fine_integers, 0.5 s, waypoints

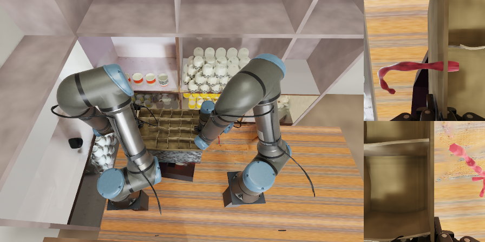R 366 -137 -109, 0 -1 -100, -15 -99 1, 5. L 423 309 -105, -1 0 -100, -11 -99 0, 5. Camera -199 0 1020, 51 0 -86, -4 -100 -2
36639,-13654,-10931,31222,-2395,-36,460,42312,30925,-10534,31328,-1719,-132,456

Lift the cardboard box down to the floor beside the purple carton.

36783,-14761,-10701,31264,-2412,-8,0,42545,29738,-10148,31363,-1714,-44,0
